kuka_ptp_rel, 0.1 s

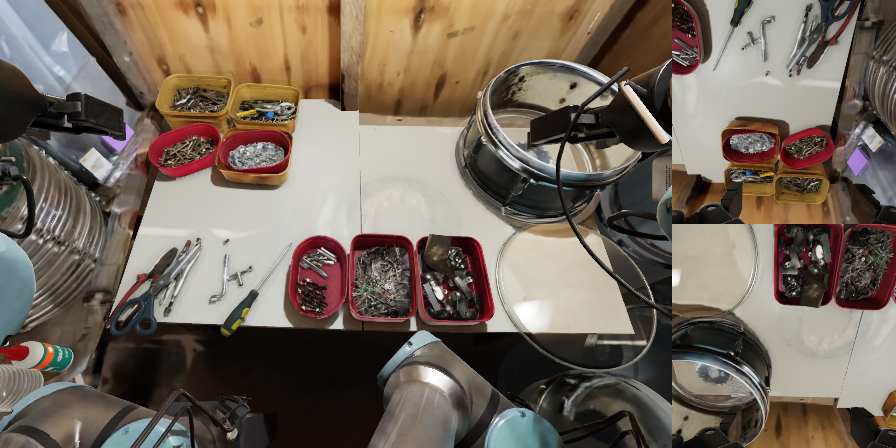R joints 46 -127 111 -94 -71 -41, 371 -302 409, 46 2 -89, -1 100 1, 88. L joints 72 -126 111 -103 -82 -15, 380 307 422, 48 -1 -88, 1 100 0, 87. Camera 74 10 762, 45 -3 -89, -2 -100 2

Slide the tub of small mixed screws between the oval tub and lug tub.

R: PTP_REL {A1 -0.06, A2 0.02, A3 -0.05, A4 0.04, A5 0.03, A6 -0.04}
R: GRIP(87.3)
L: GRIP(87.2)
